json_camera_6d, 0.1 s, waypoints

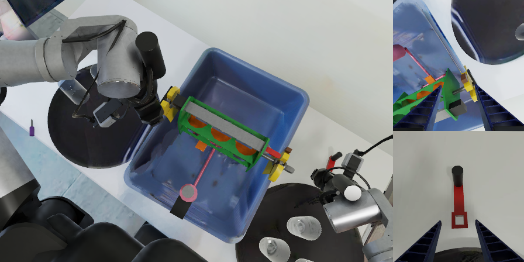R 415 147 895, 23 -16 96, 87 48 -13, 59. L -117 -50 726, -1 28 96, -51 -83 24, 58. Camera 935, 0 -27 -96
{"right": {"position": [0.415, 0.147, 0.895], "rotation": [0.442, -0.861, -0.251, 0.867, 0.482, -0.127], "gripper": 0.059}, "left": {"position": [-0.117, -0.050, 0.726], "rotation": [-0.862, 0.486, -0.148, -0.508, -0.828, 0.237], "gripper": 0.058}}

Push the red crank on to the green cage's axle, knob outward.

{"right": {"position": [0.417, 0.147, 0.902], "rotation": [0.445, -0.859, -0.253, 0.864, 0.486, -0.131], "gripper": 0.060}, "left": {"position": [-0.117, -0.050, 0.727], "rotation": [-0.862, 0.486, -0.141, -0.506, -0.828, 0.242], "gripper": 0.060}}
